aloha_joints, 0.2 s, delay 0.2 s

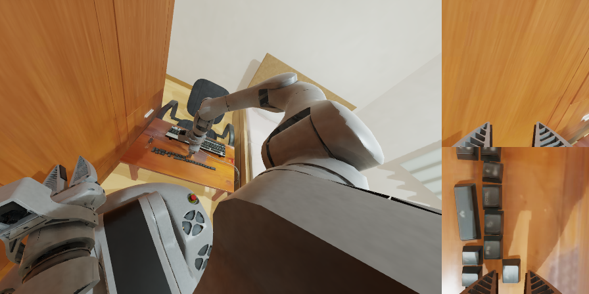R joints 53 -61 -144 -106 77 -48 -3, 416 -383 24, 10 -10 -99, 74 -65 14, 23. L joints 122 -3 40 -155 15 14 18, 341 67 286, 93 -2 -36, 10 -95 30, 35. Base. Head -43 54. Camera 43 -22 687, 37 -64 -67, -56 -73 39
[2.128, -0.046, 0.694, -2.705, 0.261, 0.242, 0.319, 0.29, 0.931, -1.060, -2.512, -1.842, 1.349, -0.835, -0.048, 0.19, 0.000, 0.000, 0.000, -0.756, 0.950]

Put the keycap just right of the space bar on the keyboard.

[2.128, -0.046, 0.694, -2.705, 0.261, 0.242, 0.319, 0.30, 0.916, -1.053, -2.510, -1.830, 1.349, -0.824, -0.050, 0.20, 0.000, 0.000, 0.000, -0.756, 0.948]
